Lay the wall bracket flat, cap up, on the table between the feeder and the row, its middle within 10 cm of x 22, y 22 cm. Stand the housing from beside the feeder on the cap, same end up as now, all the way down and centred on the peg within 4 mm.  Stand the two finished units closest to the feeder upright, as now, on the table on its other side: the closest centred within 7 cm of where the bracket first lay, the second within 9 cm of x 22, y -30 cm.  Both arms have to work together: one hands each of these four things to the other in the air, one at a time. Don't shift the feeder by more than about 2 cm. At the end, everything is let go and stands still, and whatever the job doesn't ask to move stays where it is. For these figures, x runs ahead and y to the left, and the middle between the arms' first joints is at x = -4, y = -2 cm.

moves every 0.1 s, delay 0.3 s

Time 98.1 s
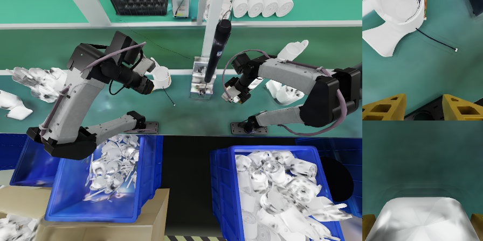C574 R571662336497600497435501576088 L461614328524591533583499444033

R505506496
R505506496
R504505497
R502502499
hold
hold
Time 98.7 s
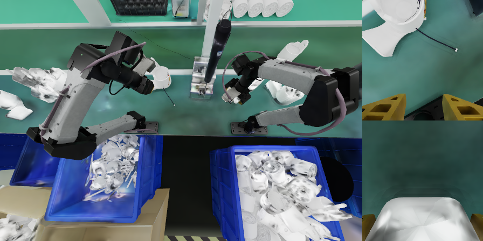C574 R572663335498600496435502576088 L461614328524591533583499444033

hold
R500500500500501500514
R500500500500501500507
R500500500500501500505
hold
R498500499
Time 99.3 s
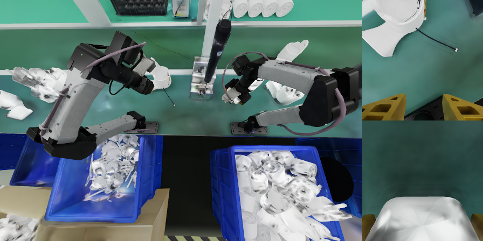C574 R573664335499600496435503576091 L461614328524591533583499444033

R498500499
R498500499
R498500499
R492490500
R486479501
R481467500
R477461500502500502500
R478458491503500502500
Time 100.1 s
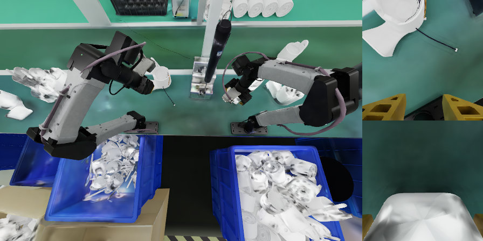C574 R573663334501600495436504577093 L461614328524591533583499444033

R480457486504501502500
R485469490504502503500
R490482498504502503500
R494491501
R495493501
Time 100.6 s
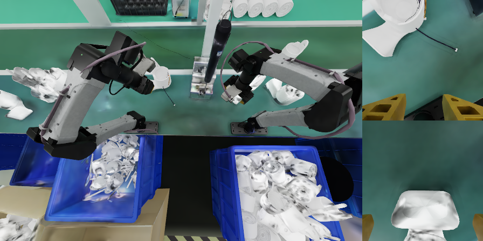C574 R567650330501600494435505576093 L461614328524591533583499444033

R495493501
R495493501
R496494501
R497496500
R498498500
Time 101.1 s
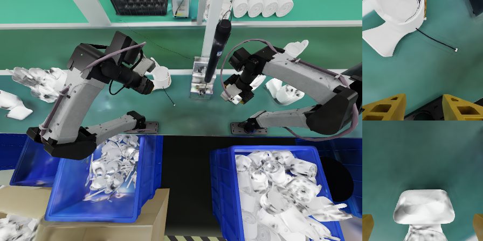C574 R566648329500600496436503577093 L461614328524591533583499444033

hold
hold
hold
hold
hold
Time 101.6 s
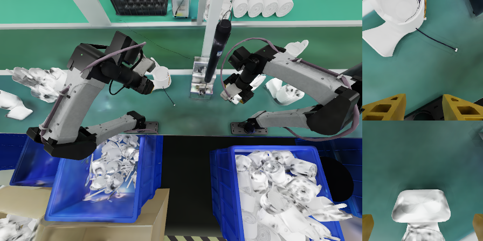C574 R565646329499600497436502577093 L461614328524591533583499444033

hold
hold
hold
hold
hold
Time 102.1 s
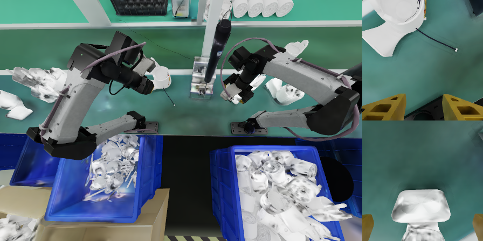C574 R565646329499600497436502577093 L461614328524591533583499444033

hold
hold
hold
hold
hold
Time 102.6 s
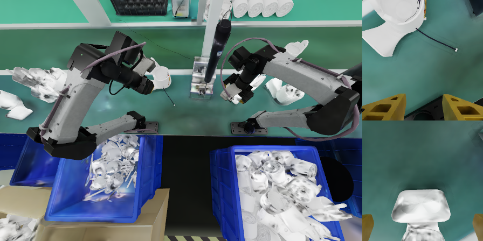C574 R565646329499600497436502577093 L461614328524591533583499444033

done
